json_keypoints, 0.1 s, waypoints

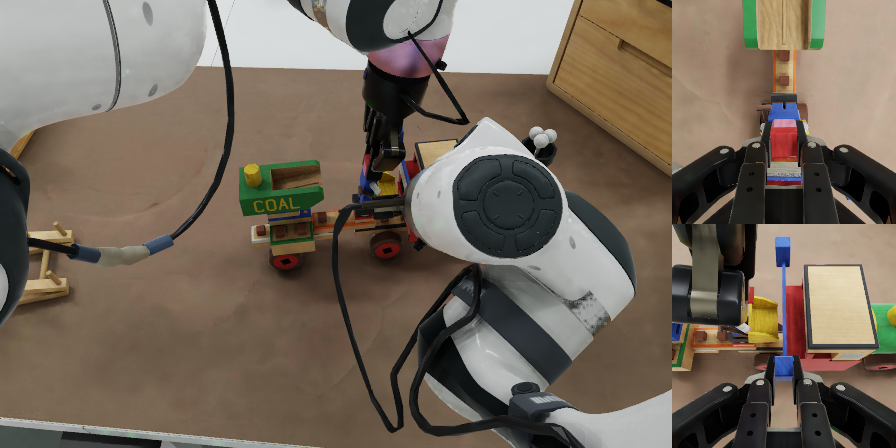R 440 -46 175, 63 12 -76, 19 -98 0, 17. L 502 13 176, -6 17 -98, 98 21 -2, 23. Camera -7 -2 703, 61 9 -79, 9 -100 -4
{"right": {"points": [363.7, -60.3, 266.8, 436.2, -27.6, 175.1, 443.1, -63.4, 175.0]}, "left": {"points": [508.7, -7.3, 293.9, 522.6, 17.5, 175.4, 480.6, 8.7, 176.4]}}

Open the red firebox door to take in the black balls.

{"right": {"points": [361.4, -57.6, 265.7, 435.3, -32.5, 174.0, 439.2, -52.2, 174.0]}, "left": {"points": [490.9, 26.3, 289.5, 500.8, 28.2, 169.5, 481.2, 24.3, 169.5]}}
